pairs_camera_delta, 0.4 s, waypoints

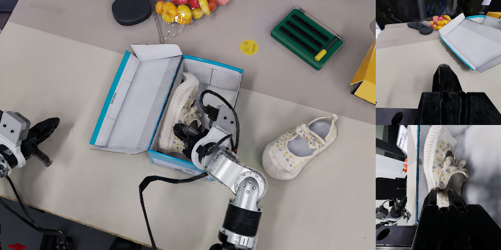R -12 12 883, -45 -38 80, 69 42 59, 22. L -279 -7 883, 58 -56 60, 79 56 -24, 0. Camera 883, 0 -38 -93

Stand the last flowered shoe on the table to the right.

R: position x=+6 y=-10 z=-27 rotation rx=+0.8 ry=+3.4 rz=+1.4 grip=-22 | L: position x=+0 y=+0 z=+0
